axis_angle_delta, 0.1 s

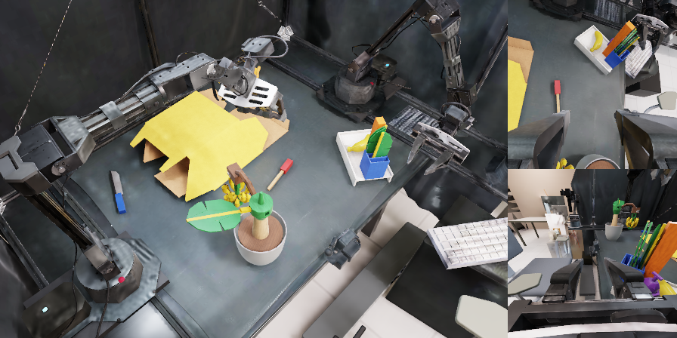R -343 -256 120, 0 100 -6, 100 0 0, 42. L -76 22 306, -23 -59 -77, -94 -8 33, 47. Camera -510 512 918, 45 -44 -78, -71 -71 0

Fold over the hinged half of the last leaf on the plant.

right position: 0.0 0.0 0.0; gripper: 4.2
left position: 1.1 3.1 -0.9; rotation: 0.84 0.51 -0.19 6.2; gripper: 4.8
